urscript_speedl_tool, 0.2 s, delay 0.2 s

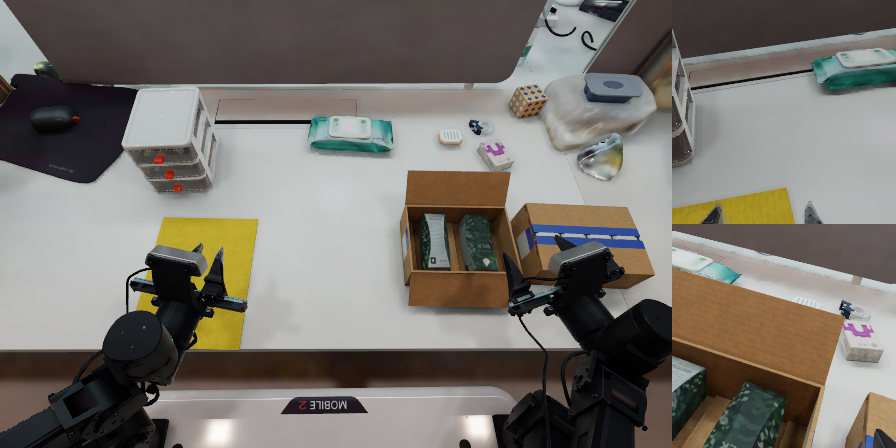R 325 539 263, -25 18 95, 95 -16 28, 88. L -198 533 255, 18 15 97, 98 5 -19, 26. Camera 704, 0 86 50, 100 -1 0

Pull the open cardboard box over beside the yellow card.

speedl(in_tool([-0.016, 0.099, -0.013, 0.23, -0.22, -0.31]), a=5) # right
rq_move(0) # right
speedl(in_tool([0.004, 0.133, 0.042, 0.04, -0.30, -0.04]), a=5) # left
rq_move(178) # left
